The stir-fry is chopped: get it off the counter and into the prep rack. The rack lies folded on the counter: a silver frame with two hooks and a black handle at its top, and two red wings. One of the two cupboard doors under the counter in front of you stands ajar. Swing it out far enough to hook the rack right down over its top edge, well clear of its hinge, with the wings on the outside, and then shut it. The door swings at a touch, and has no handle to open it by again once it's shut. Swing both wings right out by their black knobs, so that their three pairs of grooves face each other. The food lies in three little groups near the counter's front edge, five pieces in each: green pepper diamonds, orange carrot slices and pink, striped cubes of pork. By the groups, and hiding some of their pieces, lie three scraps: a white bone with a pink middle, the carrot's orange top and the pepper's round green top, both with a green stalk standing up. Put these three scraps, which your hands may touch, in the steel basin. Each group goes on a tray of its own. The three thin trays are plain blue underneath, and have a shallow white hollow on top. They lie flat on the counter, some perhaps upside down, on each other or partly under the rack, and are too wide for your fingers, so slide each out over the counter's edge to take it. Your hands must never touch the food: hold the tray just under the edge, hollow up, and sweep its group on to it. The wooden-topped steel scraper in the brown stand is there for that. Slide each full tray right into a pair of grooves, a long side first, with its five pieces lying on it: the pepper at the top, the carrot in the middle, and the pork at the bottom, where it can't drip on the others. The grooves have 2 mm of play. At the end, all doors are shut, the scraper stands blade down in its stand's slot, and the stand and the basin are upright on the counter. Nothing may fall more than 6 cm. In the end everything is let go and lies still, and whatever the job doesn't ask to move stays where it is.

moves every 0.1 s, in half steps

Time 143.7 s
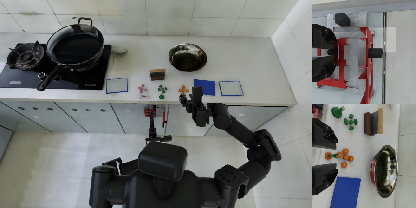C563 R546725381489558581599500513032e623704289 L492781376497500600501600500014e437750270

L488500478501550503490
L486500477501550503490
L482500479501550503490
L479500480499550502490
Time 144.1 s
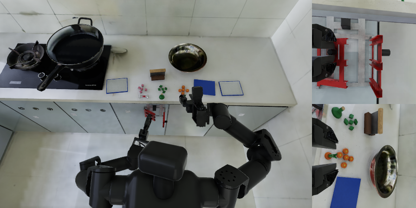C563 R546725381489558581599500513032e623704289 L490781372533500594501600500014e411739270

L477500484499550502490
L476500485502550501490
L474500489502548501490
L472500492501548503490
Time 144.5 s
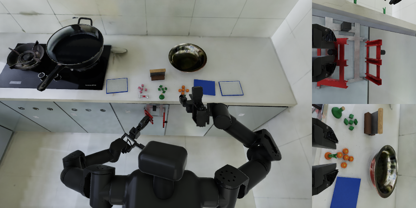C563 R546725381489558581599500513032e623704289 L487781368561499579501600500014e397727273

L472500496501548503490
L471500498501548503490
L471500501501548503490
L472500504503548502490
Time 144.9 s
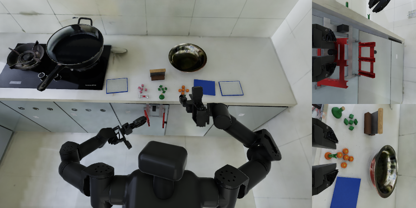C563 R546725381489558581599500513032e623704289 L482781366585500553501600499014e396720282

L476500509503548502490
L479500511501548503490
L485500512501542503490
L488500511501536503490
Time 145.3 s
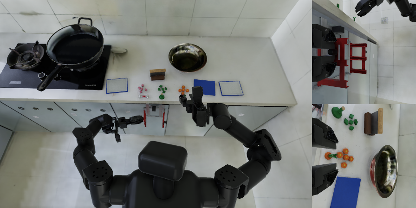C563 R546725381489558581599500513032e623704289 L477781366598498519502600499014e413720302

L497500508501520503490
L503502507502506504490
hold
hold
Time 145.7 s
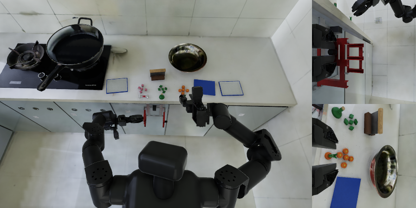C563 R546725381489558581599500513032e623704289 L477781367599500513500600500014e423720308

hold
R497514508
R496526514
R496528510
R497526508
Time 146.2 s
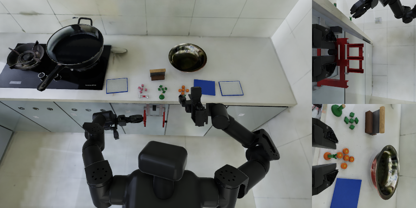C563 R546728383489557581599500513032e622706289 L477781367599499513501600500014e423720308

R499522509
R499522506
R500514504
R498512503
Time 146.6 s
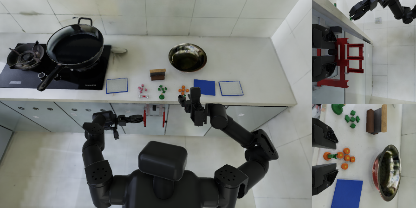C563 R546731384489557581599500513032e621707289 L477781367599499513501600500014e423720308

R500514504
R500516504
R499516506
R497514505
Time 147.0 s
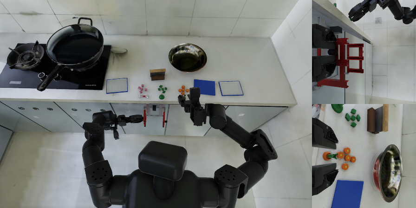C563 R546733385489557581599500513032e621708289 L477781367599499513501600500014e423720308

R499510502500500500467
R500506500500500500467
R500502500500500500475
R500502500500500500491
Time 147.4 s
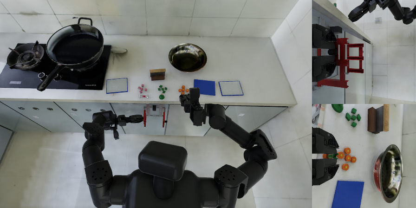C563 R545734386489557581599500513009e620708289 L477781367599499513501600500014e423720308

R500502500500500500491
R501502498500500500491
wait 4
R502482501 L500500500499500502515
R501462503 L500500500499500502515
R507446530 L500498500500500500513
R510444553502504501491 L503496499499500497506
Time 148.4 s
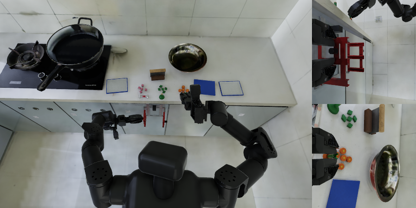C563 R545729387489558581599500514009e620706291 L477781367599501514499600500026e423720308

R515448589502506501491 L482494496
R518452615503506499491 L459496491
R526456629501508498491 L443482486488492504500
R526456629500508500491 L440464486480480506500
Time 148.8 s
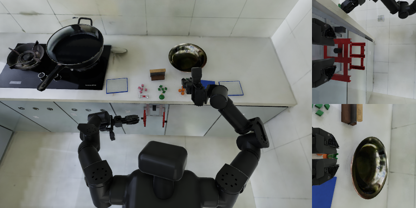C563 R548720407492557582599499510009e612701303 L470782366599503516498600497028e418719306

R527460632500508500491e432462564 L436434489478474501500
R528466630500508500491e426456562 L451438484478476501500
R524486628499506502491 L462442481478478501505
R529500628499508502491 L458444481477478502505
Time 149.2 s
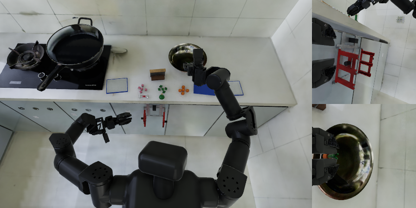C563 R552714433494556582600500507009e598692315 L458770365594510534496598482029e393708290

R524534597497506501491 L459438482476476504507
R518552570 L460432485475472503505
R514572542 L468428483475472499505
R506574525 L477432484477474495500
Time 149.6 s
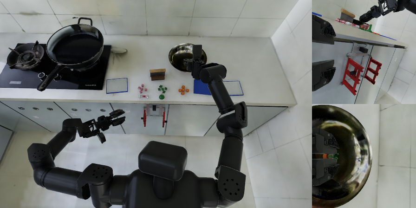C563 R555725450496557582600500505009e586688320 L449756363583521551500593463036e379693270

R504562509 L473414483471464494500
R502548501 L463394480462454493500
R499520502 L460378477461450490500
R497508501 L465372481464448490500
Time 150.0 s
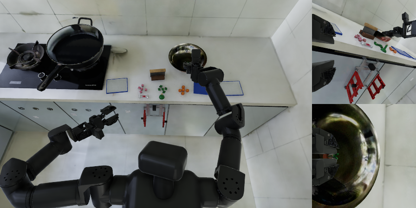C563 R556732450496557582600500504009e585691320 L440740361566532568518581445037e375675251

L473390483469458493505e521392409
L482408484475468494505e527412434
L495454490488484497500
L509482494
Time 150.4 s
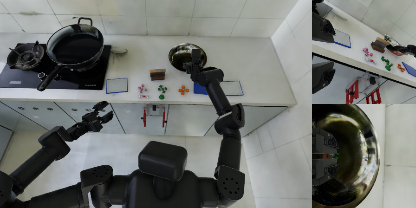C563 R556732450496557582600500504009e585691320 L434723360549542576536570438042e379659237

L509496496
L509496496
L509496496
L509496496
L508496498
L508496498
L508496498
L508496498
L508496498
L507498497
L506498499
hold
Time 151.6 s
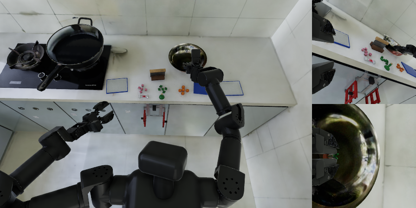C563 R556732450496557582600500505009e584691320 L435723359550542576536570438042e379659237

hold
R500500500500502500516
R500500500500502500516
R498500499500500500514
R500498500500500500506
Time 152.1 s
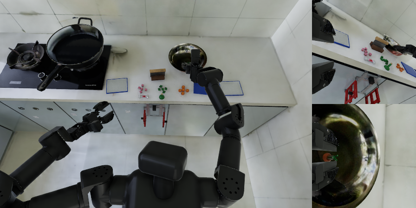C563 R556732450497557582600500504023e584691321 L435723359550542576536570438042e379659237

hold
hold
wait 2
R501478494
R501458487
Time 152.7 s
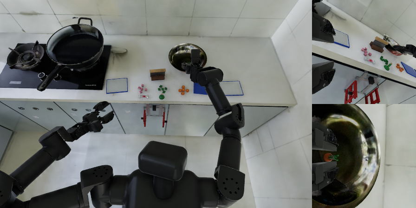C563 R556731449498558581600499503023e585690320 L435723359550542576536570438042e379659237

R500432481
R499422476
R488428469502492501500
R477440465500486500500
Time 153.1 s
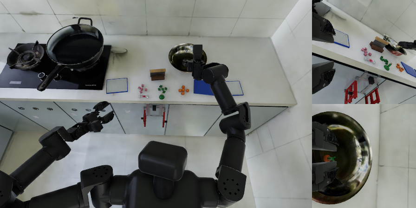C563 R554718444495558581600500507023e590687319 L435723359550542576536570438042e379659237

R454474448495472497500
R429494437490456496500
R414512423487444494500
R410516418488440493500
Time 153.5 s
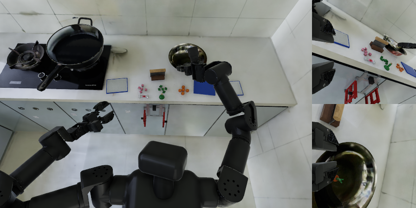C563 R542717432474563573594500533023e595684318 L435723359550542576536570438042e379659237

R407520414489440491505e506488499
R407522414489440491505e496486502
R401520413489438491505
R403520414491438488500
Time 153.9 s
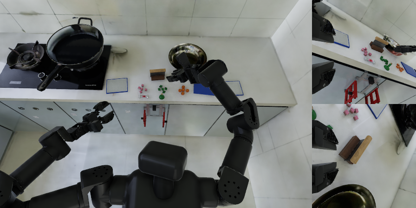C563 R523721415450570551571499571028e595681318 L435723359550542576536570438042e379659237

R403522414492438486500
R404524412493438484500
R407522414495440485500
R409522415495440485500
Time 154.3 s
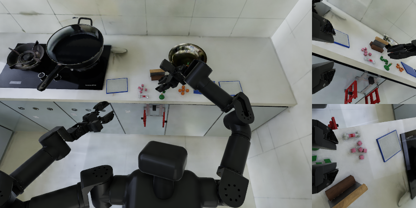C563 R500726395440578519528499596029e588674320 L435723359550542576536570438042e379659237

R426520430496450488500
R440518444496460488500e452498513
R474510474497480493500e472504506
R486502489
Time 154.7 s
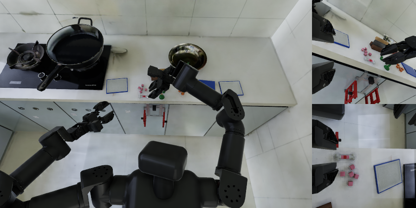C563 R490728386443582503505500600029e580673323 L435723359550542576536570438042e379659237

R503500502
hold
hold
R497518501
R493532503
